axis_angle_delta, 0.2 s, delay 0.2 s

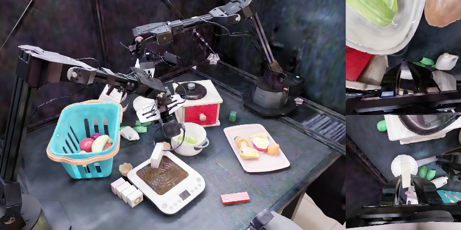R 252 -67 110, 10 -22 -97, -82 54 -21, 24. L 146 -42 40, 36 -30 -88, 27 94 -21, 17. Camera -493 421 624, 63 -51 -58, -63 -78 0

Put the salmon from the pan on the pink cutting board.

right position: -0.1 0.3 0.9; rotation: 0.87 -0.48 0.13 1.3; gripper: 0.0
left position: -0.1 0.1 -0.4; rotation: 0.91 0.15 -0.40 0.5; gripper: 1.7
